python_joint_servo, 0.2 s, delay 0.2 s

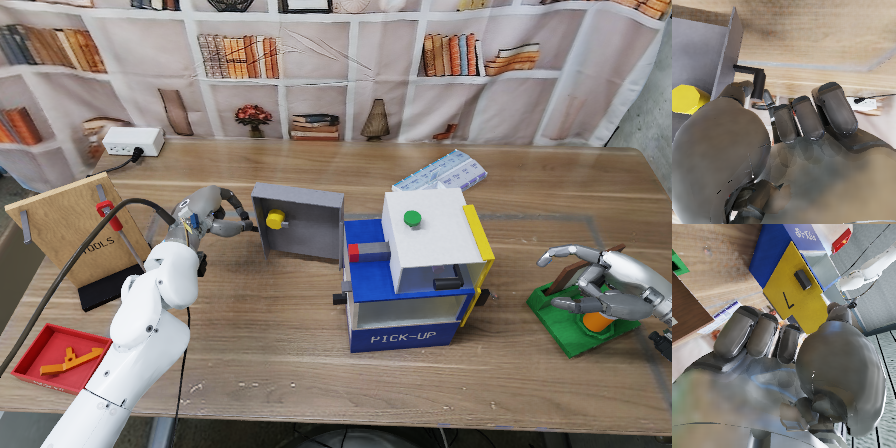R joints -70 -65 -9 -81 35 50 29, 448 -266 216, -1 93 -37, -100 -1 1, 58, tips -64 -122 239, -60 -192 240, -21 -135 138, -1 -137 134, 13 -143 127. L joints 49 38 17 -105 28 29 -9, 647 246 132, 33 -46 -83, 80 60 -1, 14, tips -60 154 215, -60 178 215, -33 154 123, -15 157 118, 1 164 112. Camera 107 65 789, 63 0 -78, 0 -100 0
right.servo_j([-1.223, -1.126, -0.163, -1.415, 0.619, 0.879, 0.513])
right.gripper.move(0.058)
right.move_thumb(-0.064, -0.122, 0.239)
right.move_index(-0.060, -0.192, 0.240)
right.move_middle(-0.021, -0.135, 0.138)
right.move_ring(-0.001, -0.137, 0.134)
right.move_little(0.013, -0.143, 0.127)
left.servo_j([0.858, 0.656, 0.301, -1.828, 0.488, 0.511, -0.150])
left.gripper.move(0.014)
left.move_thumb(-0.060, 0.154, 0.215)
left.move_index(-0.060, 0.178, 0.215)
left.move_middle(-0.033, 0.154, 0.123)
left.move_ring(-0.015, 0.157, 0.118)
left.move_little(0.001, 0.164, 0.112)

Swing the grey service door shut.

right.gripper.move(0.060)
right.move_thumb(-0.064, -0.123, 0.239)
right.move_index(-0.060, -0.191, 0.240)
left.servo_j([1.038, 0.681, 0.188, -1.935, 0.433, 0.449, -0.085])
left.gripper.move(0.000)
